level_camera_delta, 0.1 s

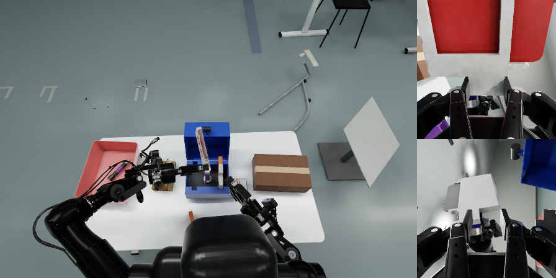R 70 874 306, -60 -29 74, -21 96 20, 39. L -20 812 333, 98 6 18, 11 -93 -34, 45. Camera 1157, -1 87 49, 100 1 0

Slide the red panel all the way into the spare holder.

R495495495482490524504 L504486484479501475455
